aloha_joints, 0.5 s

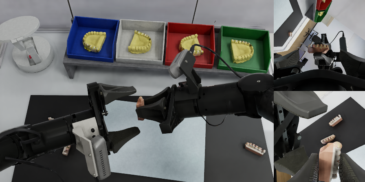R joints 26 89 -46 83 50 -87, 257 -14 226, 11 89 -45, 81 -34 -48, 21. L joints -25 85 -29 55 -55 26, 246 12 231, 35 -92 -16, 56 7 83, 93. Camera 1 -1 770, 48 0 -88, -2 -100 -1
[-0.438, 1.485, -0.499, 0.957, -0.954, 0.459, 0.93, 0.456, 1.547, -0.810, 1.448, 0.873, -1.521, 0.21]

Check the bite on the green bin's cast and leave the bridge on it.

[-0.479, 1.514, -0.521, 0.904, -0.929, 0.496, 0.92, 0.454, 1.545, -0.799, 1.464, 0.897, -1.514, 0.07]
